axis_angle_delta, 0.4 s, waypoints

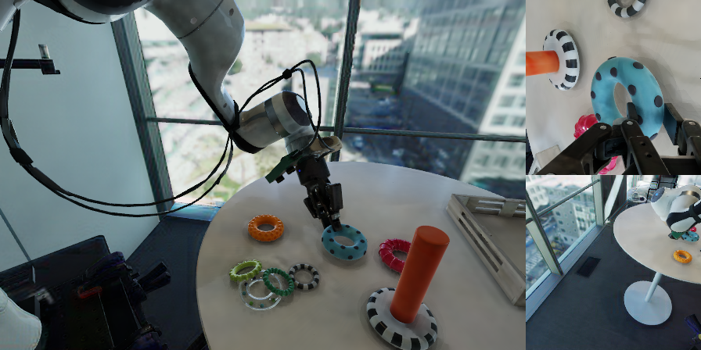R 622 -159 40, -18 -69 -70, 15 68 -71, 30. Camera 203 -437 432, 54 70 -47, 79 -61 0

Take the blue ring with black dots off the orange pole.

position: 0.3 0.6 -0.7; rotation: 0.05 -0.83 -0.56 1.8; gripper: 0.0
